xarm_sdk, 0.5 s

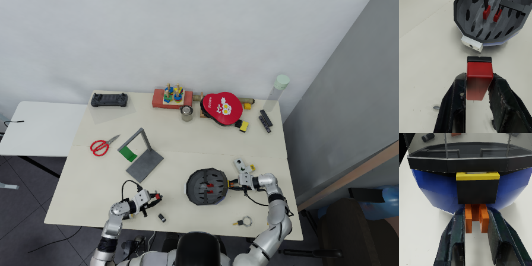R 320 -122 120, -5 85 -52, 100 8 4, 19. L 237 193 136, 46 -75 -47, -85 -53 1, 20. Camera 46 19 1061, 49 2 -87, 7 -100 2
right.set_servo_cartesian([319.6, -122.3, 119.6, 176.0, -58.7, 97.8])
right.set_gripper_position(194)
left.set_servo_cartesian([237.1, 193.1, 136.3, 179.4, -61.8, -57.7])
left.set_gripper_position(203)

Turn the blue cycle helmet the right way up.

right.set_servo_cartesian([318.6, -137.5, 73.0, 180.9, -49.9, 95.4])
right.set_gripper_position(145)
left.set_servo_cartesian([249.6, 181.8, 125.9, 179.4, -63.0, -63.6])
left.set_gripper_position(65)
